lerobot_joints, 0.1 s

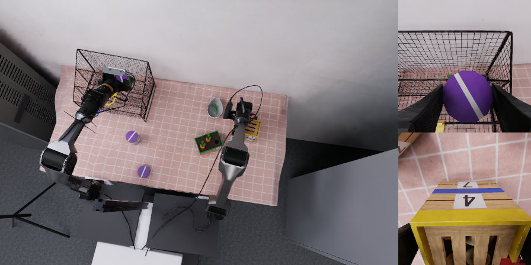R joints -9 120 -91 -6 65 -86, 407 -370 70, -2 -13 -99, 99 -16 0, 99. L joints -12 98 -82 7 29 -13, 488 213 251, 74 -5 -67, -6 -100 0, 59. Camera -6 -209 1212, 29 4 -96, 14 -99 1
{"right_j1.pos": -8.8, "right_j2.pos": 120.4, "right_j3.pos": -90.6, "right_j4.pos": -6.2, "right_j5.pos": 64.7, "right_j6.pos": -86.2, "right_grip.pos": 99, "left_j1.pos": -11.6, "left_j2.pos": 97.7, "left_j3.pos": -81.5, "left_j4.pos": 6.9, "left_j5.pos": 29.0, "left_j6.pos": -13.5, "left_grip.pos": 59}

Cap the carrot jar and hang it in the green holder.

{"right_j1.pos": -8.8, "right_j2.pos": 120.4, "right_j3.pos": -90.6, "right_j4.pos": -6.2, "right_j5.pos": 64.7, "right_j6.pos": -86.2, "right_grip.pos": 100, "left_j1.pos": -11.4, "left_j2.pos": 99.0, "left_j3.pos": -81.6, "left_j4.pos": 6.2, "left_j5.pos": 29.4, "left_j6.pos": -12.2, "left_grip.pos": 17}
